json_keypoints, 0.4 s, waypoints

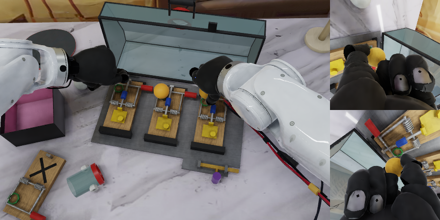R 548 -84 78, 0 0 -100, -100 -10 0, 36, tips -61 -106 192, -48 -153 203, -50 -116 104, -25 -109 113, -14 -107 107. L 587 168 85, 28 -5 -96, 46 -87 18, 35, tips -25 113 211, -11 149 210, -23 116 122, -2 109 119, 11 106 111. Camera 158 -5 698, 47 4 -88, 2 -100 -4
{"right": {"points": [548.4, -84.4, 198.5, 575.9, -81.2, 78.4, 520.3, -86.7, 78.5], "thumb": [-60.5, -105.9, 192.0], "index": [-47.9, -152.7, 202.7], "middle": [-49.7, -115.7, 103.7], "ring": [-25.3, -108.5, 112.8], "little": [-14.1, -106.5, 107.5]}, "left": {"points": [553.3, 174.7, 200.3, 599.4, 144.2, 90.3, 574.3, 192.3, 80.3], "thumb": [-24.7, 113.4, 210.8], "index": [-10.6, 149.1, 210.5], "middle": [-23.3, 116.2, 121.6], "ring": [-2.4, 109.4, 119.2], "little": [11.2, 106.1, 111.3]}}

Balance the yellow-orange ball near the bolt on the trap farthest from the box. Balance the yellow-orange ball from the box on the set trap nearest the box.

{"right": {"points": [549.4, -84.8, 199.2, 572.7, -82.0, 79.2, 525.4, -86.7, 79.3], "thumb": [-60.8, -105.7, 192.0], "index": [-48.3, -153.3, 203.0], "middle": [-49.8, -115.8, 103.6], "ring": [-25.4, -108.6, 112.7]}, "left": {"points": [556.9, 164.2, 197.4, 601.3, 134.8, 87.4, 585.0, 178.0, 79.2], "thumb": [-25.0, 113.2, 210.8], "index": [-10.8, 149.5, 210.7], "little": [11.2, 106.1, 111.4]}}
